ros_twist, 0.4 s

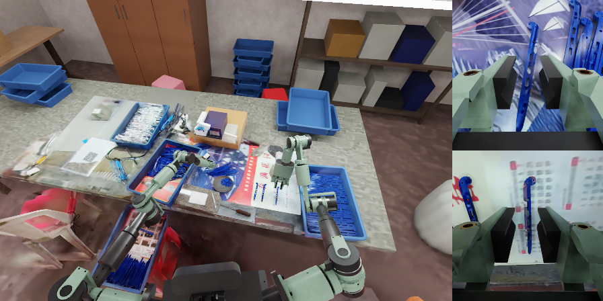R 542 -378 60, -9 5 -99, -37 -93 -1, 21. L 776 -8 23, 39 -50 -77, -79 -61 0, 22. Camera -127 -47 1181, 65 -4 -76, -9 -100 -3

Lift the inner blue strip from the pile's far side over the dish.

right_twist: {linear: {x: 0.000, y: 0.000, z: 0.000}, angular: {x: 0.00, y: 0.00, z: 0.00}}
right_gripper: {position: 0.022}
left_twist: {linear: {x: 0.001, y: 0.000, z: -0.010}, angular: {x: 0.00, y: 0.00, z: 0.00}}
left_gripper: {position: 0.023}
